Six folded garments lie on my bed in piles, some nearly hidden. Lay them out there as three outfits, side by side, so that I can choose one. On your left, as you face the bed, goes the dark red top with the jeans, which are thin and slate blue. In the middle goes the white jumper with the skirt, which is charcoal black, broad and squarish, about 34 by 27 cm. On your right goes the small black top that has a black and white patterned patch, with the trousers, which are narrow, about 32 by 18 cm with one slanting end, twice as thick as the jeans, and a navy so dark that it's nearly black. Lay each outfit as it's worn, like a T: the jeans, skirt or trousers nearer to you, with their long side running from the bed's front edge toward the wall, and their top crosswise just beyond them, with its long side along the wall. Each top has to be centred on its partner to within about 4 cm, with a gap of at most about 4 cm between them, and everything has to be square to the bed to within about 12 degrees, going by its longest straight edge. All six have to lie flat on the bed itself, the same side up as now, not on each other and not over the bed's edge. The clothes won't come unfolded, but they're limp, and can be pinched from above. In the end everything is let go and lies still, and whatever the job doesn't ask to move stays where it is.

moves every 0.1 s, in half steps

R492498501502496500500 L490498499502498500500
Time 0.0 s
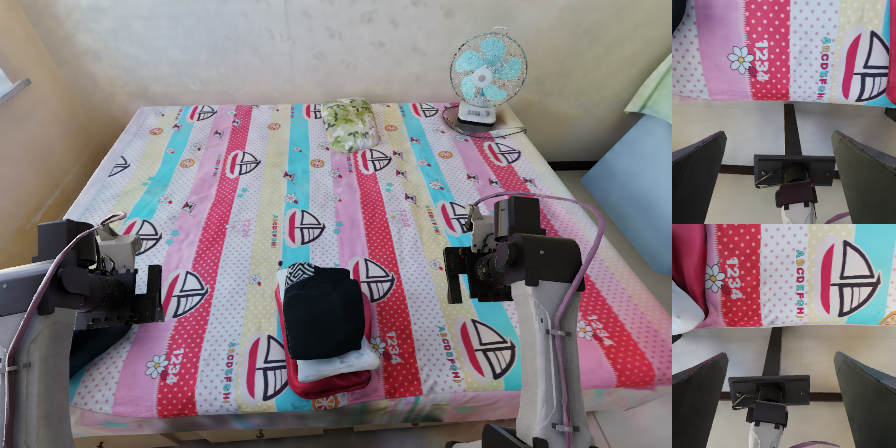C547 R569646339499589546600500503087 L406647328496589546600500509087

R484496503504492500500 L480498499
R468490504510482503500 L460494497508496501500
R449484507516474503500 L444492498512494503500
R427474509524460506500 L424488497516494503500
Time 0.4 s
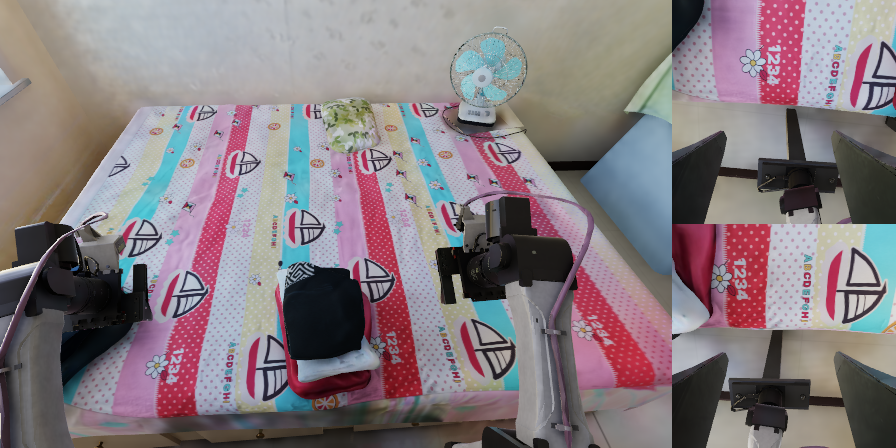C547 R565647340494588548599501511087 L398646328493587549599500515087

R411466506528452506500 L414486492520494503500
R393460507531442510500 L392482491524492504500
R381458506533434512500 L380480490528492504500
R373458506535428516500 L368478491530494506500
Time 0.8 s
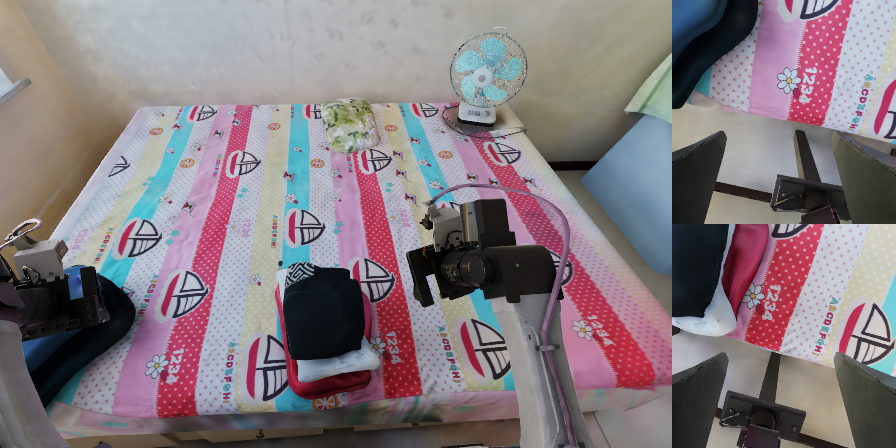C547 R549642343475579557592501539087 L378644325483579558596500528087

R369458504533426520500 L362480497530494506500
R374458500531428522500 L360478503530496508500
R378458498529430524500 L357468505533494510500
R392464497523436524500 L369462504533494512500
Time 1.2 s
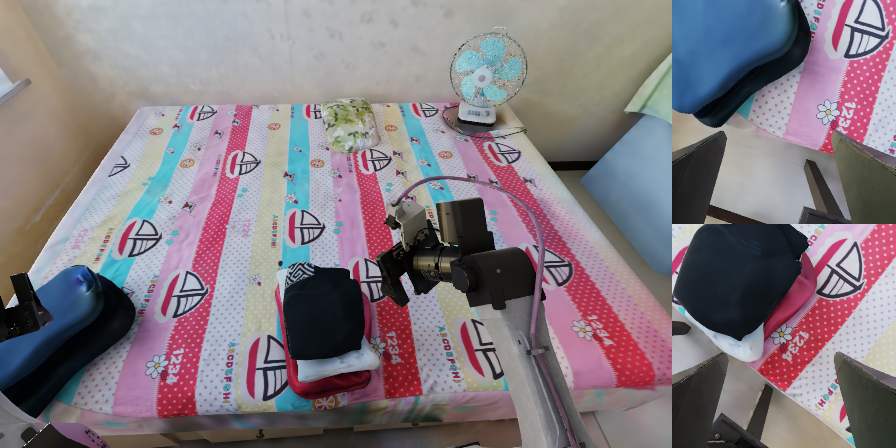C547 R530637346448565555573501568087 L352643324473570566592499538087

R402470496519442521500 L379462504531494512500
R420478497513452517500 L397466505527496512500
R432480498511460515500 L410470504523496510500
R456480495509474511500 L432474504520498507500
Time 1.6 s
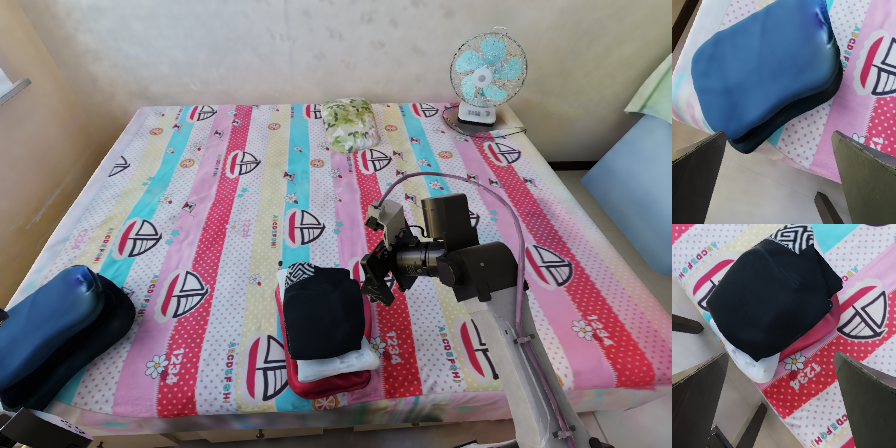C547 R519636346433559545557503582087 L333640323465560572590499544087

R470478496507482509500 L444474504518498507500
R482478495508488507500 L468476506512500505500
R486480497508492505500 L484478505510502503500
R488480497508492505500 L494480506508502503500
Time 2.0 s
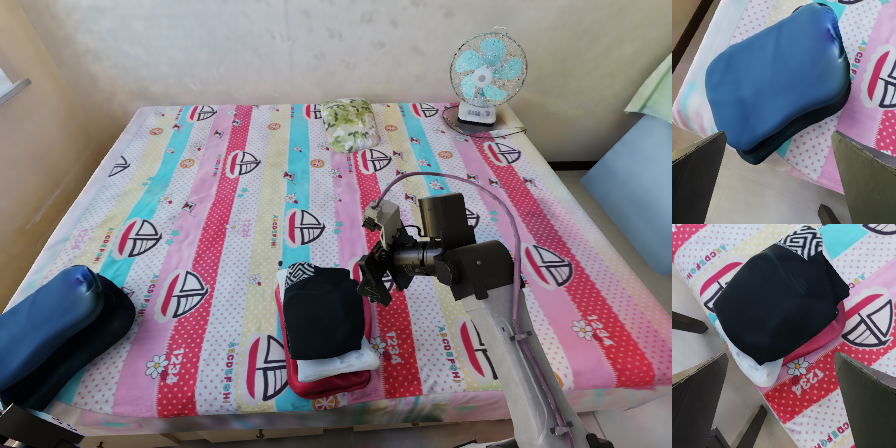C547 R518635346430558543554504584087 L329639323464556574590499545087

R488480497508494505500 L494482504506502502500
R490480499508494505500 L494482504506502502500
R494482500506496502500 L494482504506502504500
R496486500 L496488502
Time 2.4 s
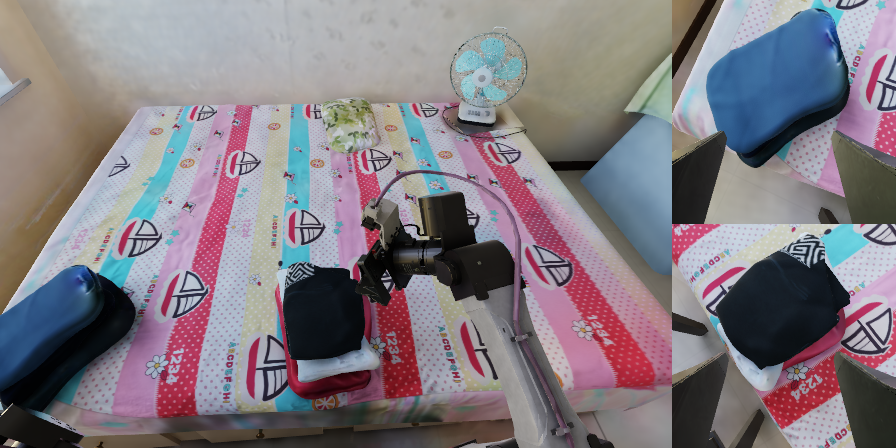C547 R516633346428555542552502585087 L328638324464555575590499544087

R498492500 L496494502
L498496500
hold
hold
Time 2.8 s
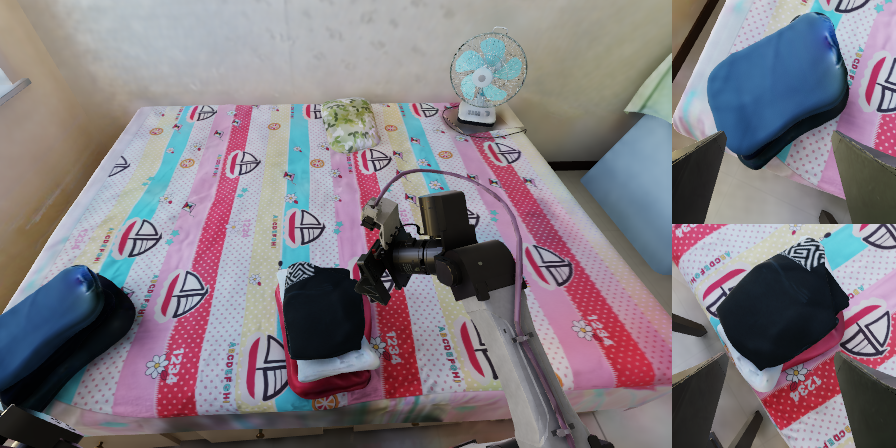C547 R516633345428555542552502586087 L328637324464554576590499544087

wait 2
R496508504 L496508506498500500500
R490518507500502502500 L493516514496500498500
R477538515500504502493 L484536527494502496493
R469566514494506502493 L480552537490502495493
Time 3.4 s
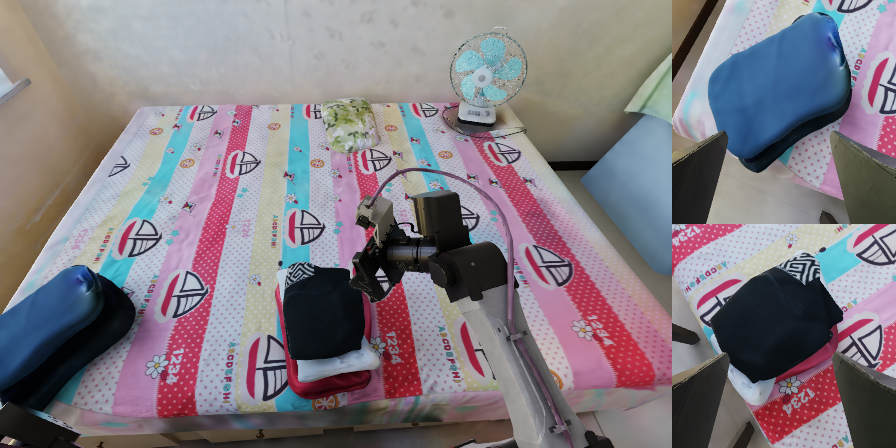C547 R512634349426551544550498587083 L325640325464555576590498544083

R459590515492508501488 L472574554486504495488
R455600519492512503491 L471588570484506495492
R446618525492516503485 L465608582480508493486
R442632530492518503490 L460620588478508493490
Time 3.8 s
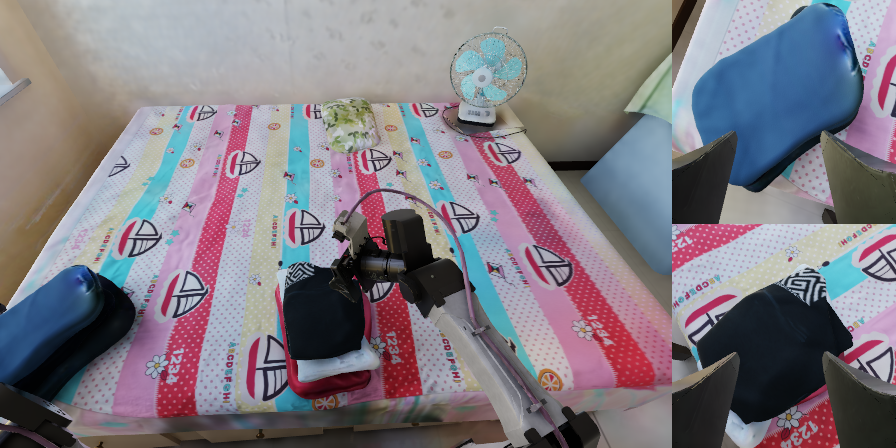C547 R501648355424546546550496587066 L319655336470561573592497540066

R454642523488518501490 L463624576480506497489
R469654520484518499494 L472622560484504499494
R487650511482516497500 L488608533488502501500
R500638502482514495500 L505612516488502497500
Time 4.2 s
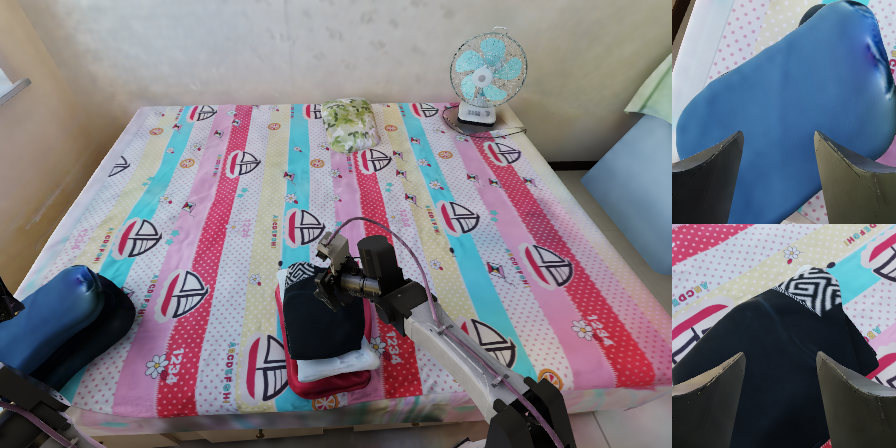C547 R493666359424543549553497585058 L312671346471563572592500538058

R510614497486512495500 L516610507486502493500
R512598495488510495500 L520596503488502493500
R512594493488508495500 L520586503490504495500
R513594491488506495500 L522588501490504495500
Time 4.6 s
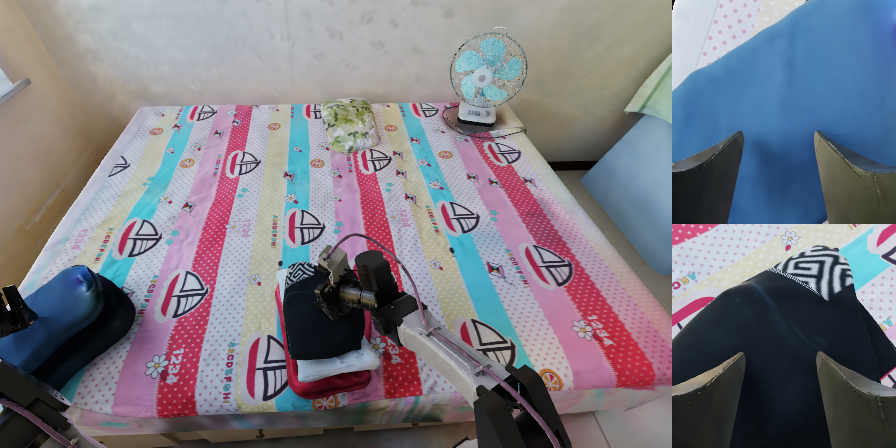C547 R493677360425543550555498584058 L312683346471565571592499539058

R513590489486506495500 L522582501490504495500
R515584489486506495500 L522578501490504495500
R515582485484506493500 L524578498489502491500
R517580483483506491500 L526578496485502489500
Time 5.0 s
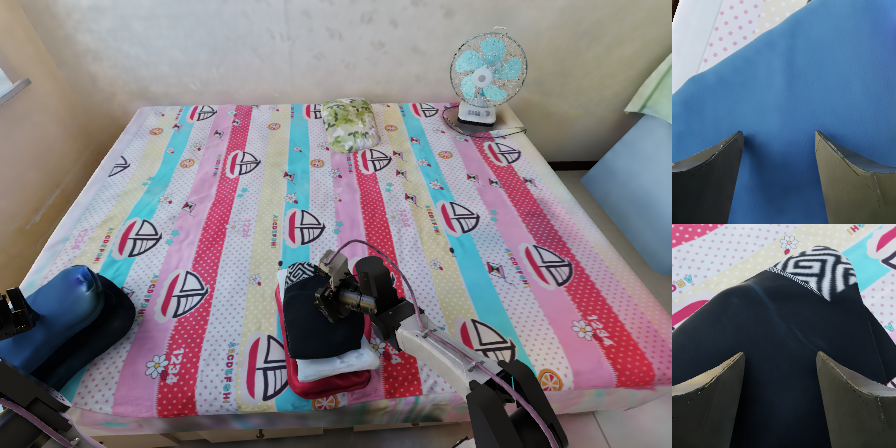C547 R492679360424540551554497584058 L311684347470562573593501538058

R519578483481506489460 L526576494485500489460
R519578483481506489460 L526576494485500489460
R523576487483510487460 L521576489483498491460
R527574488483510487480 L515576481481496491481
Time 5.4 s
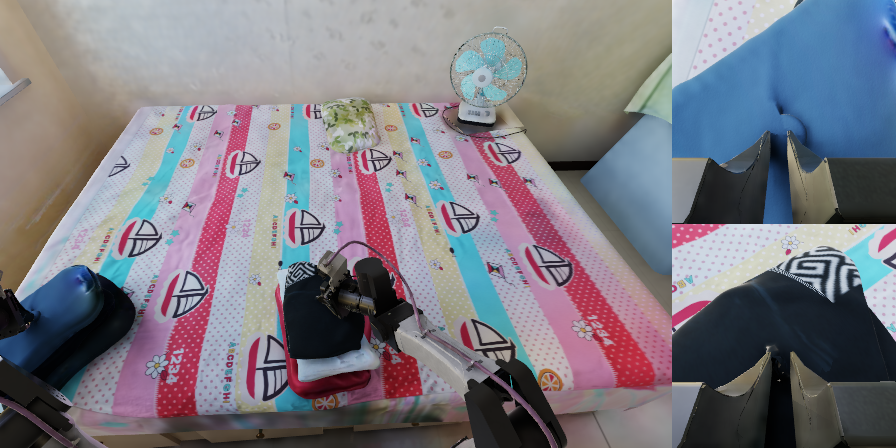C547 R491680360424539551554497584015 L313684349473560575594499535014

R523572483481506489486 L513576479479496491487
R521566485483506489486 L513574481479496491488
R519566485483506489487 L513574481479496491488
R519564485483506489490 L511572481480496493490
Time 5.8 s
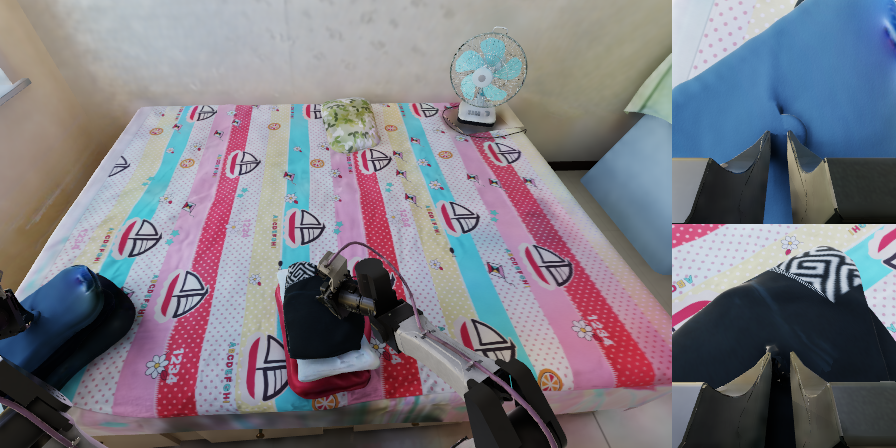C547 R491680360423539551554497584014 L313684349472560575594499535013

R519564485483506489490 L511572481480496493490
R521564485483506489490 L513574481479496491490
R521564485483506489490 L513574481479496491490
R521564485483506489490 L513574481481496491490
R519564485483506489490 L511572481480496493490
R519564485483506489490 L513574481481496491490
R521564485483506489490 L513574481481496491490
R521560485483502489490 L513570481481492491490
R519556485483496489490 L513566481481488491490
R517544481483484489490 L511556481481478491490
R515532481483474489490 L511546479481468489490
R513518483485464491490 L511532479481456489490
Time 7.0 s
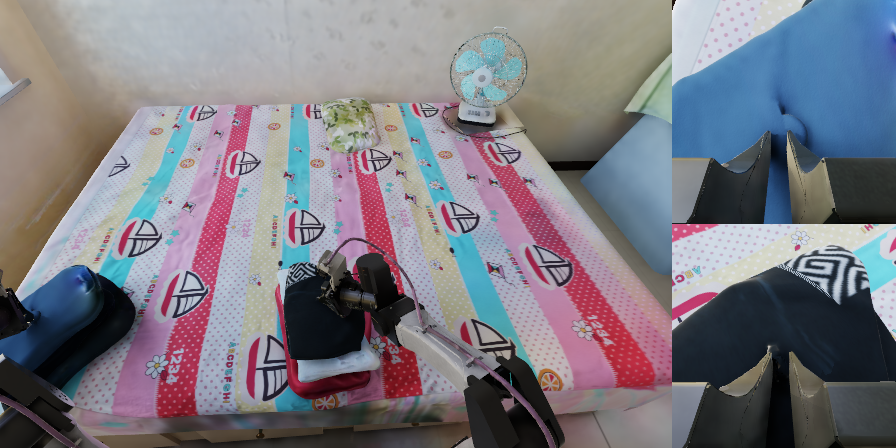C547 R492680359420543543547498588013 L313684349467561572590499543012

R511506483488458493490 L509520479483450489490
R511474485492468495490 L509498479487452489490
R509440489496478498490 L509478479491458491490
R504394496500488502490 L509436481492470493490
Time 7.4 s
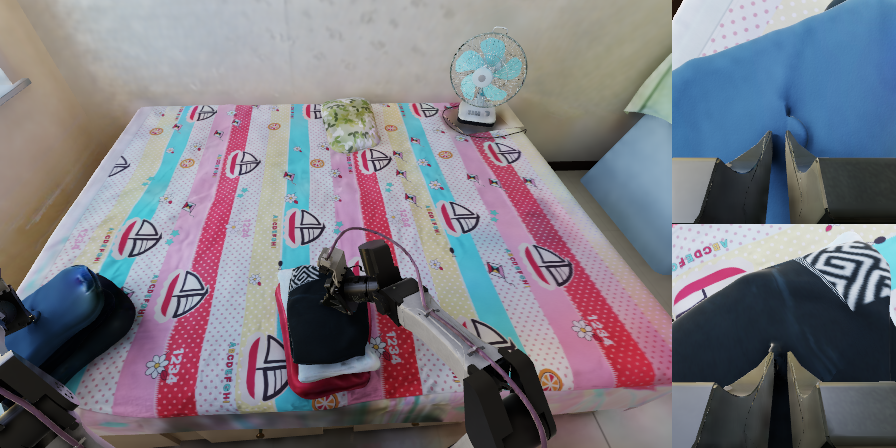C547 R494679356418552526534506594010 L313684348457567560581498559010

R498350506508492507491 L509398483494478496491
R497310516515494509491 L500352494502486504491
R499292522519498511491 L487318509509492515491
R516300535523504514491 L495314516515492521491
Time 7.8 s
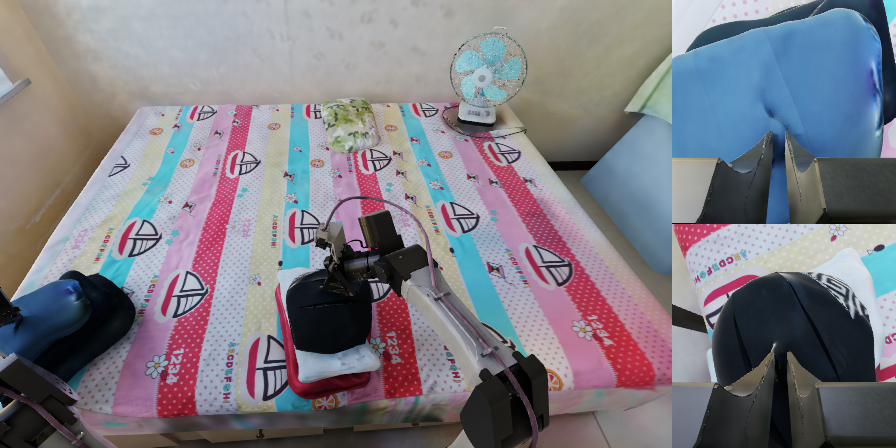C547 R495658356420555523533510594010 L316671344459576551576497565010

R533316540525510514491 L511318521520494525491
R566354556521520511491 L539352521517490523491
R590382570521528511491 L563384522513488517491
R617412584519538509491 L597418520509484513491
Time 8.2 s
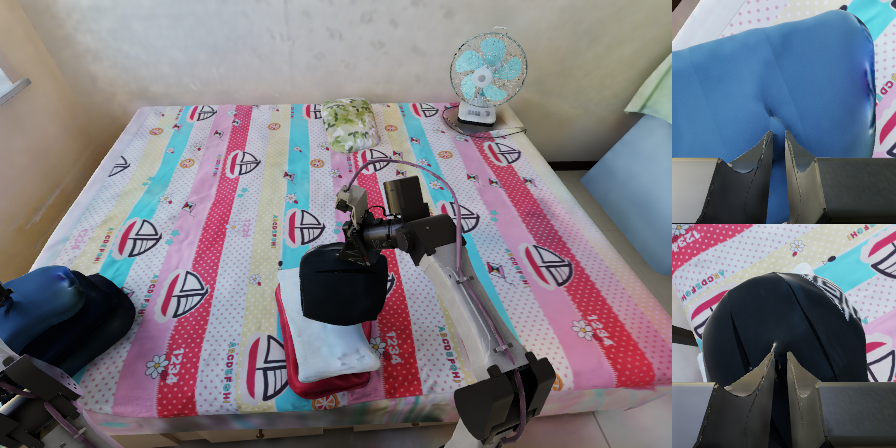C547 R507643367423552536546506589010 L320661347455574550573499569010

R631434587518544507491 L624422510509478513491
R639444589516546505491 L648422504511472517491
R640444591516548505491 L658422500515466519491
R638444593518548505491 L661440496517460519491
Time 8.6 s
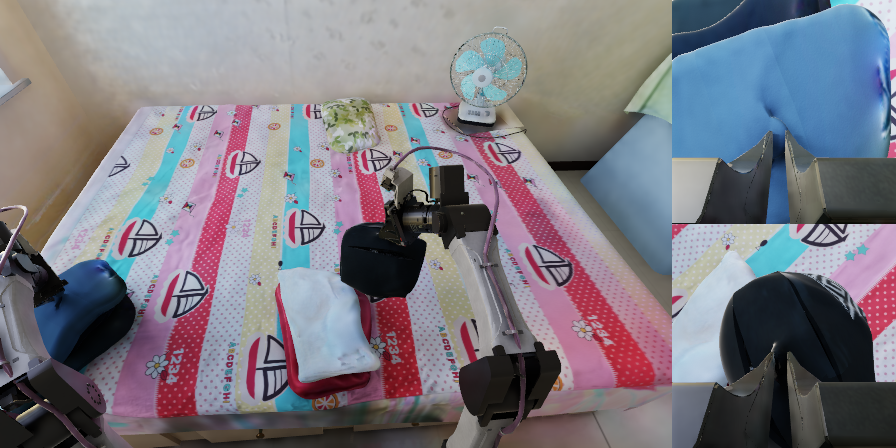C547 R531645383436554555568506573010 L345663351451576543567501574010

R638448593520550503491 L655462494517456517491
R637462589518550503491 L641488491517452517491
R637474585518550503491 L631504490517450517491
R637488583518550503491 L623516490517448517491
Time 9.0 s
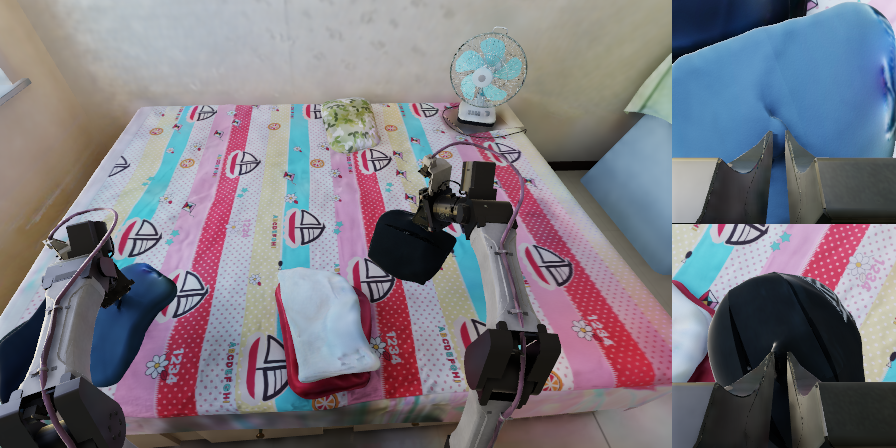C547 R554649399455553572586504552010 L373672353444576534557505582010

R637498581516550501491 L617518492521448519491
R635516577512548503491 L613522491523450520491
R635532577508548503491 L609528495523450520491
R635536577508550503491 L596538502523452518491
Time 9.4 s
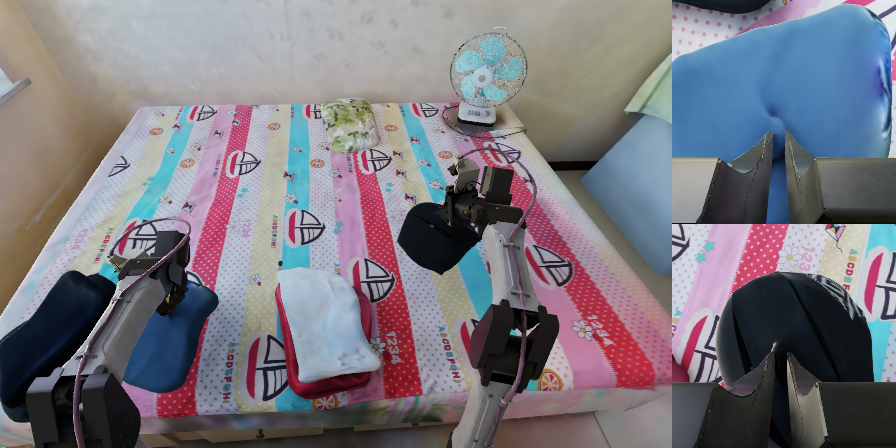C547 R577661412475553581596503528010 L397683352438575523542507590010

R637530579510550501491 L588552510523454518491
R637512583516550499491 L567554510523460518491
R641492587520552495491 L553548509523466518491
R643484587528552496491 L524538508523474516491
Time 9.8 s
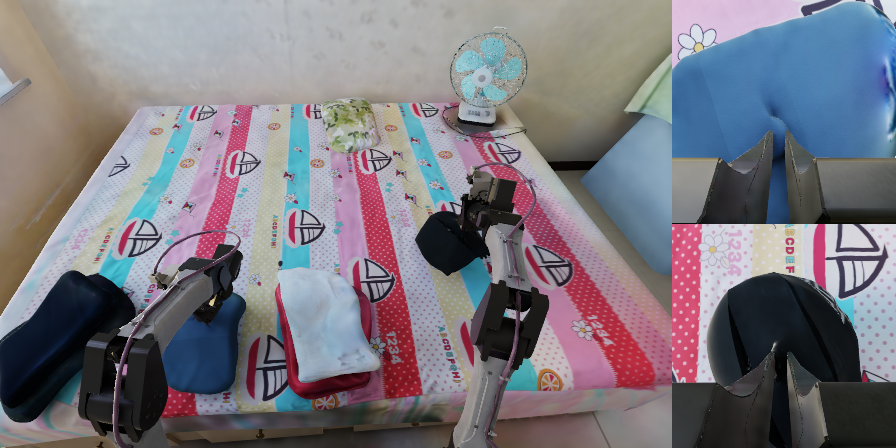C547 R598680425496556583600503504010 L412697353434574514526506596010

R645482588534552494491 L504532504519482517491
R631496575532546494491 L484530503515490517491
R618510566530542494491 L476528502511496517491
R585518550524532496491 L470522498507500516491
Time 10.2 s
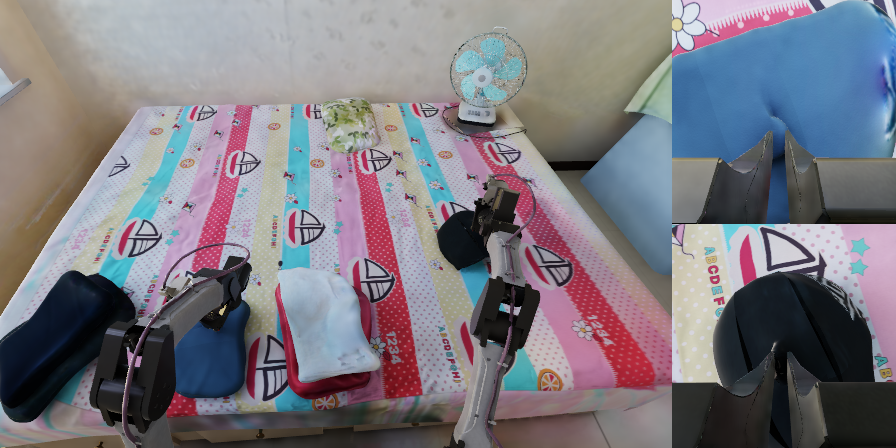C547 R617695436516550585598500482010 L413707354432572514521501598010

R562520538520524497491 L464516494505500516491
R538508527514516497491 L470502492503500516491
R527506520510512499491 L471490490499500516491
R517500519508508499491 L472484492499500516491
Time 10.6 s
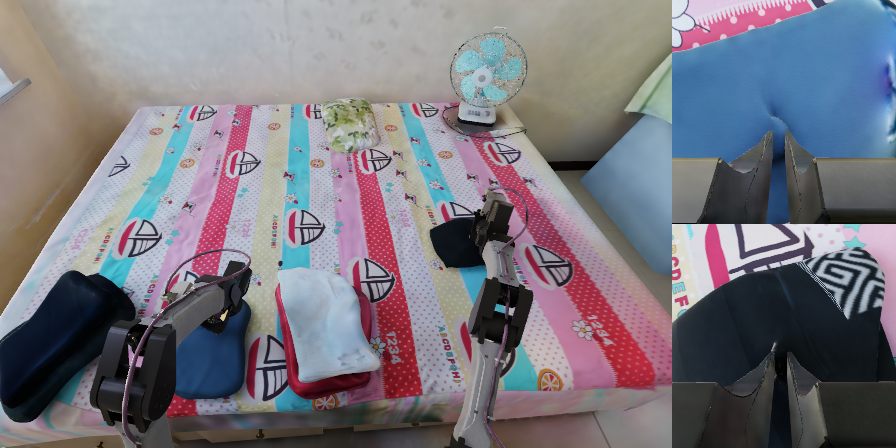C547 R621708438520551583597501476010 L413710354432572515521499598010

R515496523508508499491 L472484492499500516492
R513496523508506499491 L472484492499500516492
R511498523508506499491 L470484492499500516492
R511488517508506499491 L472484492499500514491
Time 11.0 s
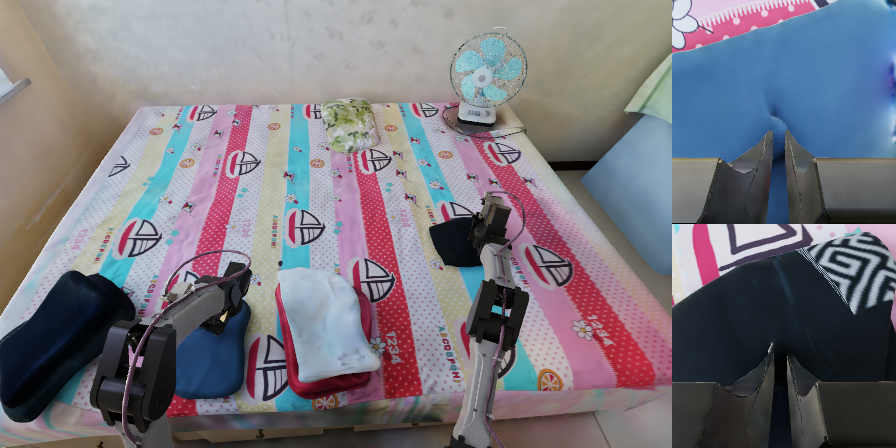C547 R622713440521551583597501475010 L412711353432571515521500598010

R509480513508506499491 L474482496501500514492
R507480510508504499491 L480482501503500510492
R507480510508504499491 L488482503504498506492
R507482510508504499491 L494484504
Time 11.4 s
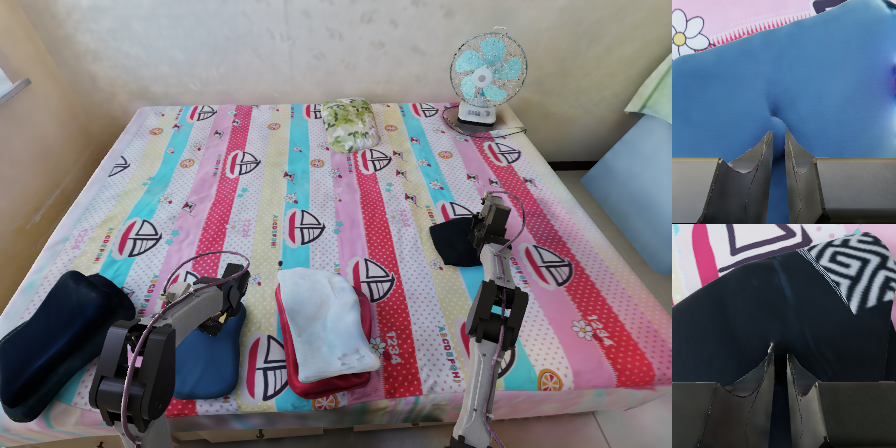C547 R622713440522551583597501475010 L409710352428568514521503598010

R507482510508504499491 L502488506
R507482509506504498491 L506490506
R506482506506504498491 L508490507
R506482506504502498491 L508490505
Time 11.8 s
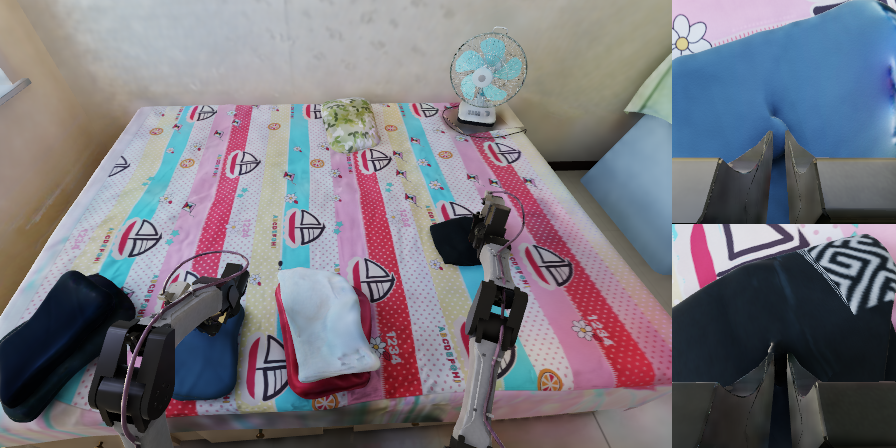C547 R622713441523550584596501473010 L409710353427567514521502598010

R504484504 L508492505
R502484504 L508494505
R500484502 L508498505
R500484502 L508498507
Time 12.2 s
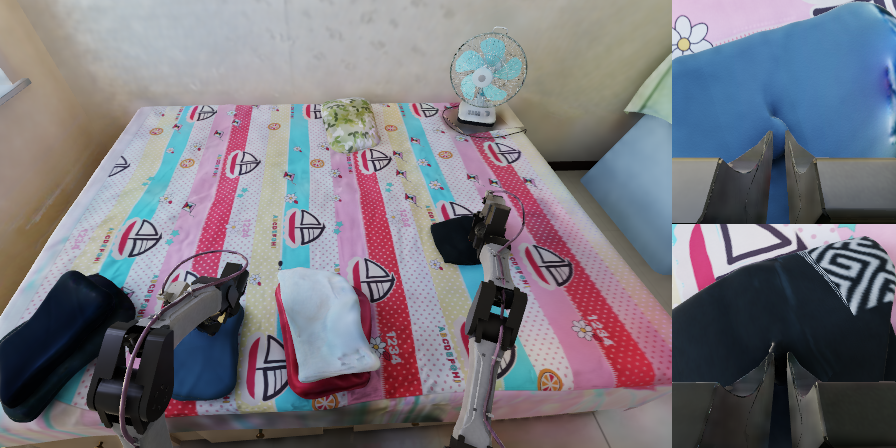C547 R623712441523549584596501473010 L409709352427567514520502598010

R500488502 L508498507
R500490500 L506500504
R500492500 L506502502
R500496500 L504502502
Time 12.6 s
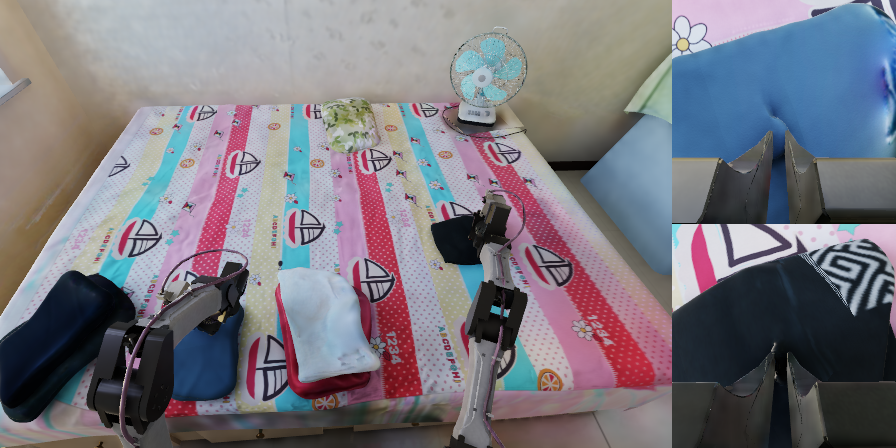C547 R623711441524549584596501473010 L409709353427567514520501598010

R500496500 L504502502
R500496500 L504502502
R500496500 L504502502
R500496500 L504502502
R500496500
R500496500
hold
R500496500
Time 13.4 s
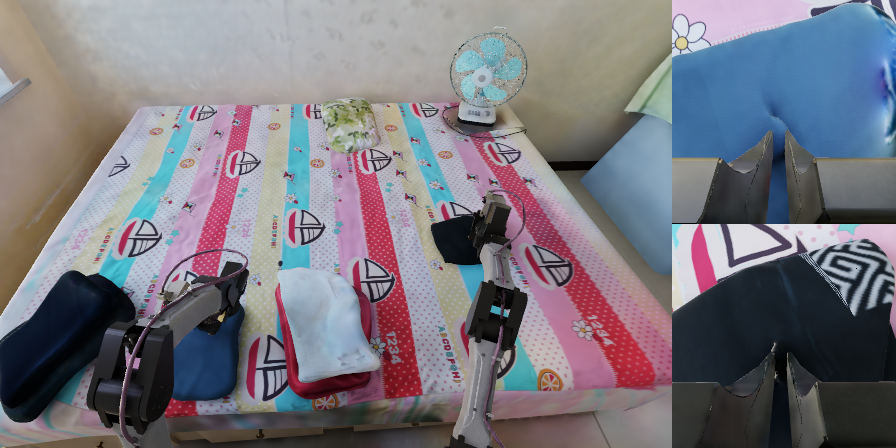C547 R623711441524549584596501473010 L409709353428567514520501598009

R500496500
hold
R500496500
R500496500502500500520 L500500500500500500520
R498496500502500500520 L500500500500500500520
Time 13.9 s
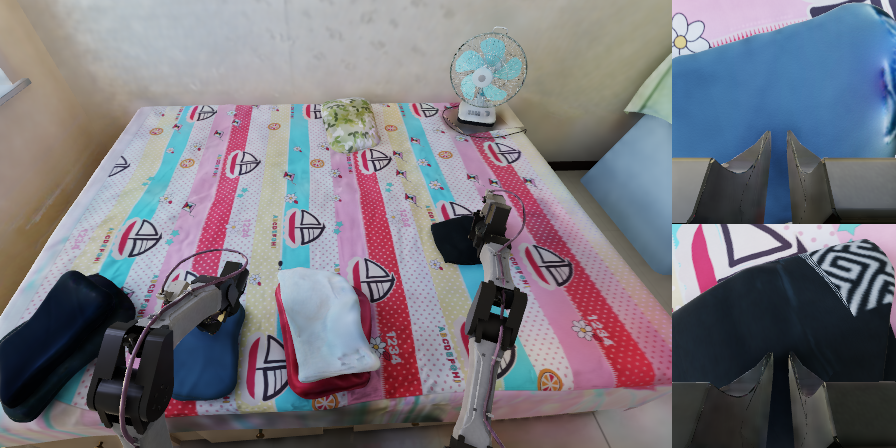C547 R623711442524549584596501473020 L409708354428568515520500598020

R498498500500500500515 L498500500500500502515
L498506494
L499508492
L497510492
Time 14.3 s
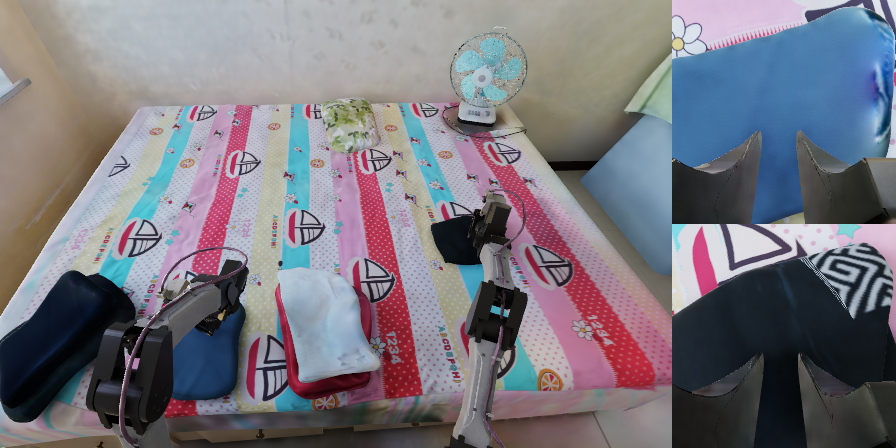C547 R623711442524548584596501473028 L409707354428567516520499598028

R498490494 L501500492
R499480492 L503490490
R495452486500500500510 L510468493498500500509
R495424480502500500510 L518446499502500498509
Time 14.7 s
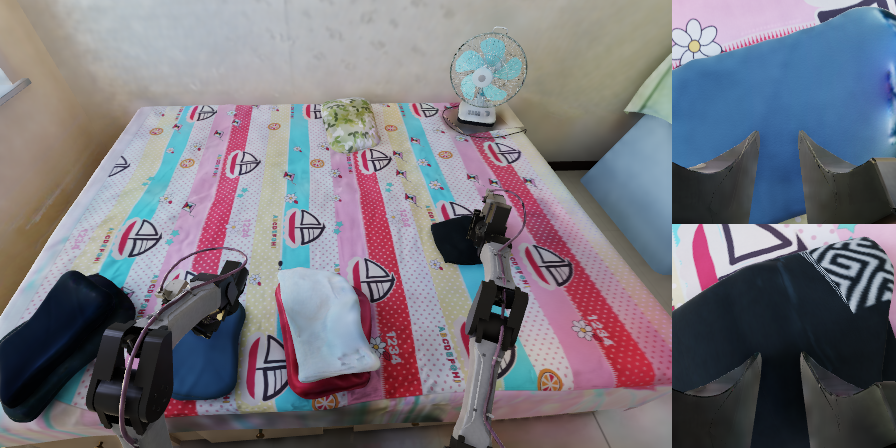C547 R622710440523550583596501473035 L409706351427567512520504598034

R486390469502496500516 L522414507508500499515
R476372462504492498511 L522396507510500499510
R455378449504484498512 L497390508510498501514
R440398440502474498507 L476392504510498503509
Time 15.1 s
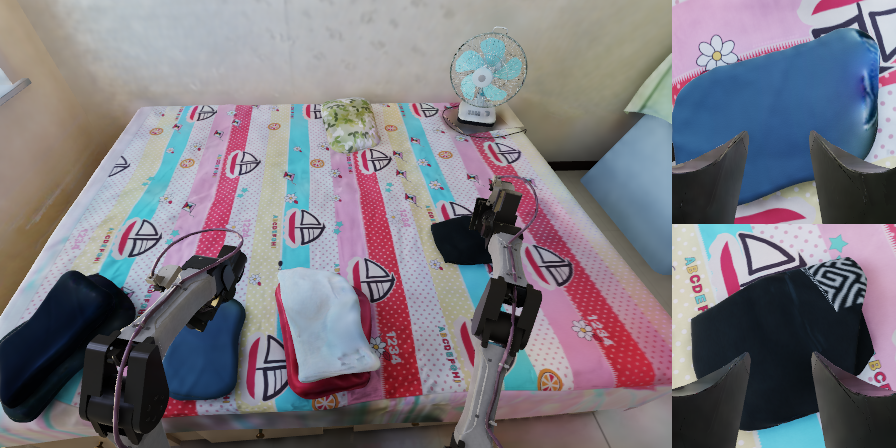C547 R619691433521549585597501475052 L410689351427567513520503598052

R416426428500462500507 L436402500508496505511
R399446423498454500500 L400410496504494506506
R377454414498444500506 L373414488499492510509
R362450409500436500505 L367416487495494512506
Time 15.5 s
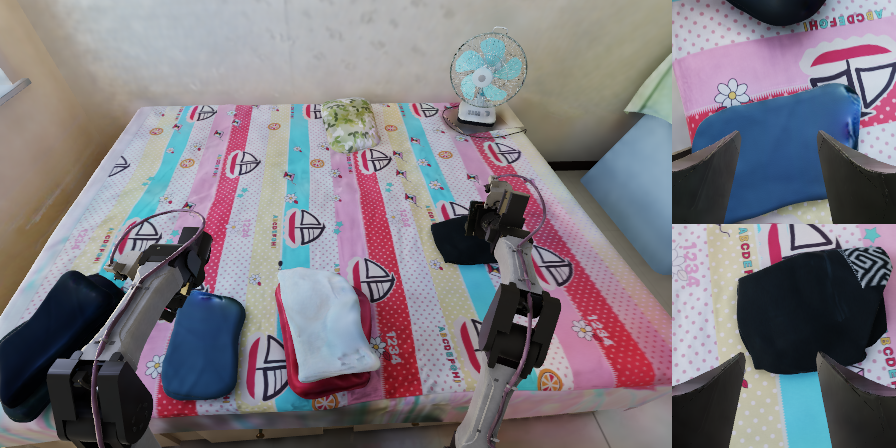C547 R605681419503551586600502495059 L394674351424564511513498599064

R350442404500430498507 L367416487493496512509
R346442400500428498505 L365416487493498512506
R346444398502428498506 L365418485493500512509
R348450396502428500500 L367418483491500511506
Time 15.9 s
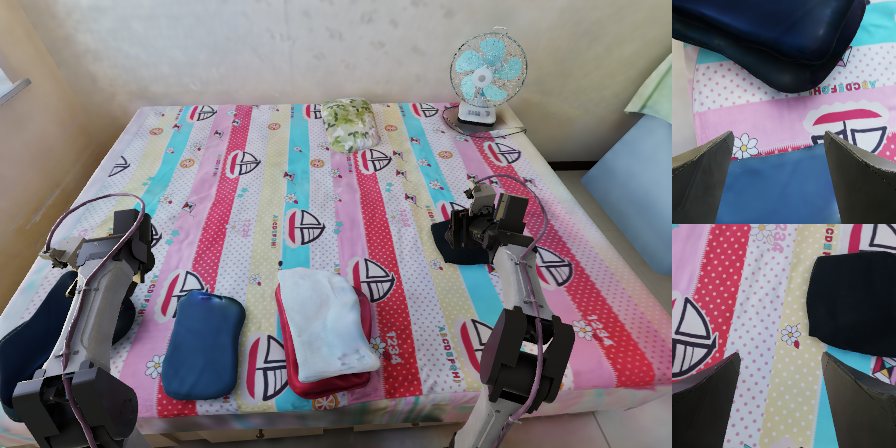C547 R583669401476553582596502527067 L371660349420559507506496600075

R349454394502428500506 L377426486489500509508
R350454396502428500505 L384438492488502507505
R353454394502430498507 L402468502486502503506
R355452394504430498505 L415484507484504499500
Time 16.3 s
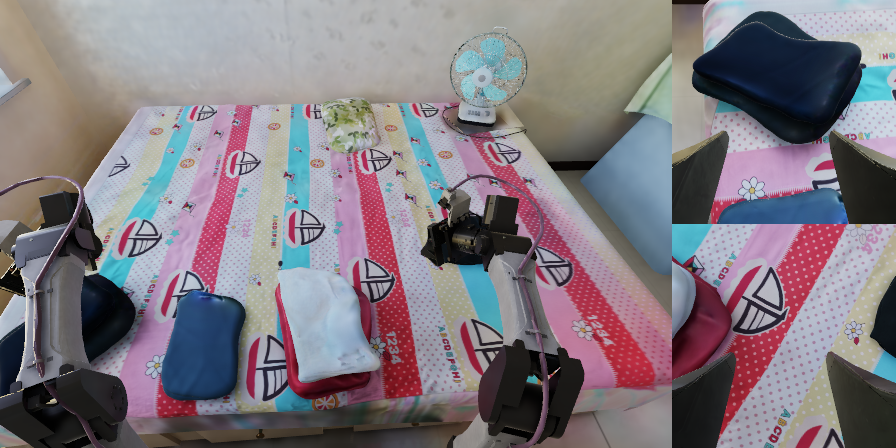C547 R560661383450555567582504558075 L351645346415553504502495600084

R359450395506430500506 L435494510486506497500
R360448397506430500500 L449500509488506497500
R368444405510434501506 L469510510490506495500
R375432414514438501500 L485520511490506493500
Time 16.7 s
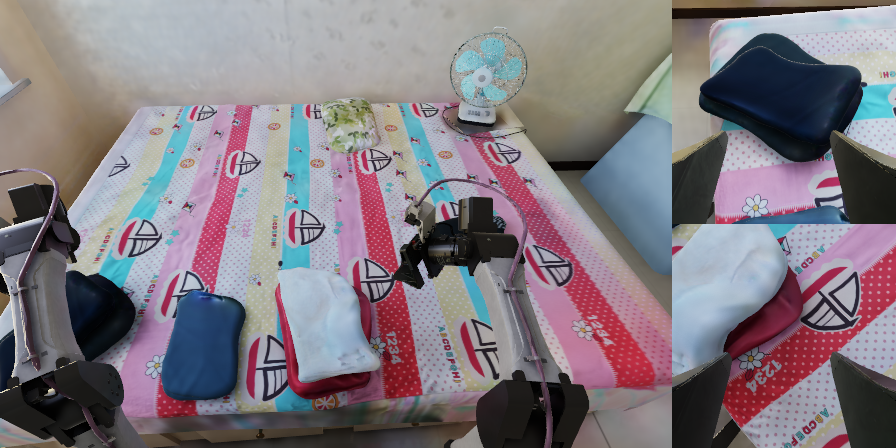C547 R538655364431558544558507581082 L344640345414551503502497600085

R393434425516446503505 L491526511492506493500
R408440436514452503500 L493528514492504493500
R427456451510462503500 L493528514494504494500
R440464462510470505500 L493528512494504494500
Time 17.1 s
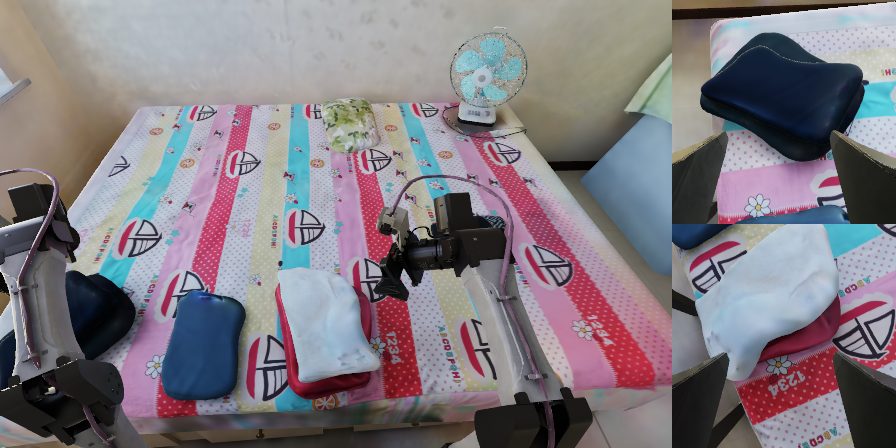C547 R524647353423557529538504592086 L344641346415552503503499600085

R463476480508480505500 L495524510494502494500
R479482489504488504500 L496516506
R486484495504492504500 L498508504
R486486497504492504500
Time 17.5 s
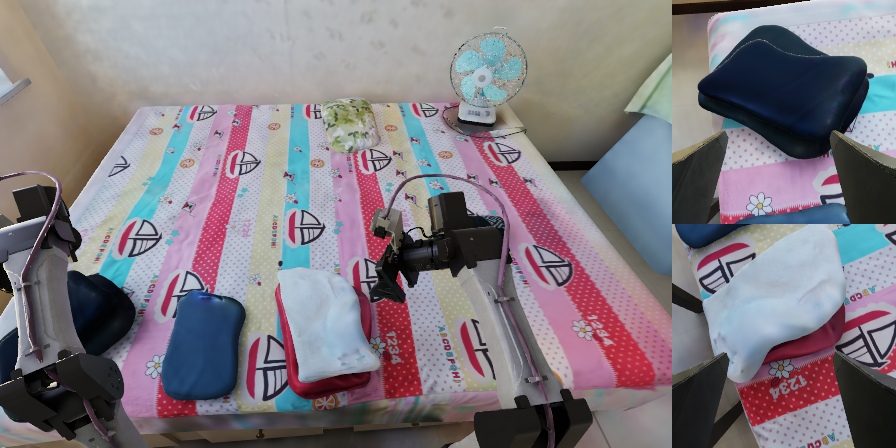C547 R522646352422556527534503594086 L343645347416554502504501600085

R486490497502492504500 L500494498
R488490497502494504500 L500494498
R490492499502494504500 L500496498
R494498502
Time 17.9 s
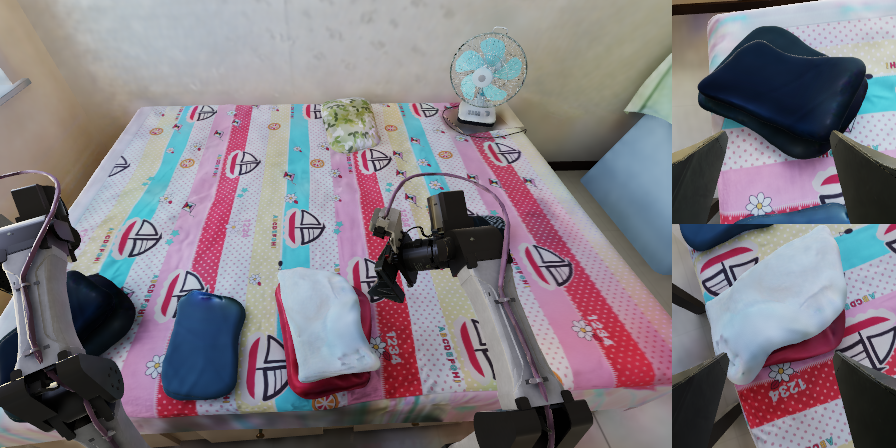C547 R521644351420555526532501595086 L343644347416554503504501600085

R496500502
R498506502
R498508504
R500508504
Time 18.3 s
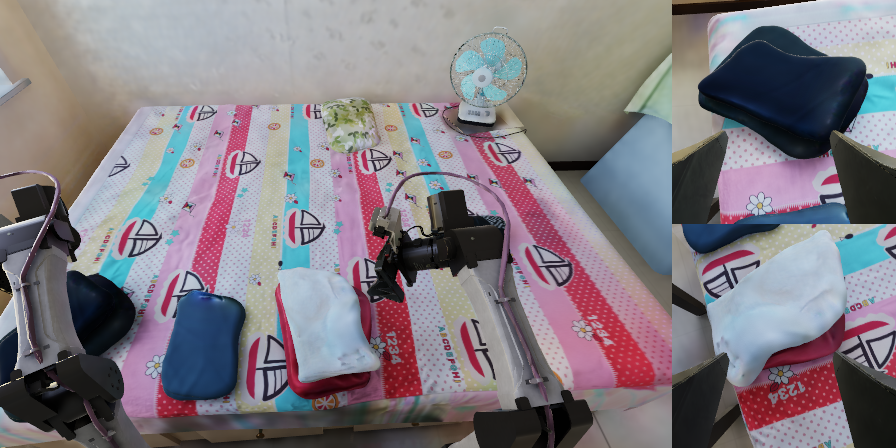C547 R520644351420554525531501595086 L343644347416554503504501600085

R500506504
R502504502
hold
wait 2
R494508502 L494506500502498502500
